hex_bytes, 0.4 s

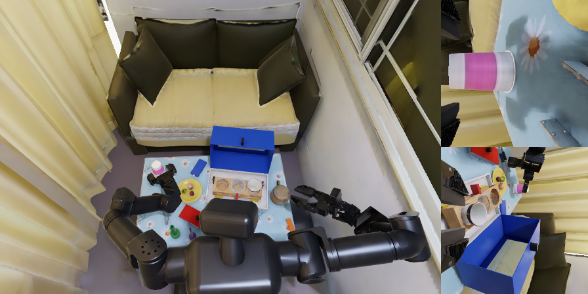R 351 1144 490, -78 34 53, 56 0 83, 31. L -339 1313 707, -47 50 73, -84 -1 -54, 82. Camera 1392, 1 84 55, 100 -1 0

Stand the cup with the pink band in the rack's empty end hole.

8008008008008008009CC8017FB9DC800800800000
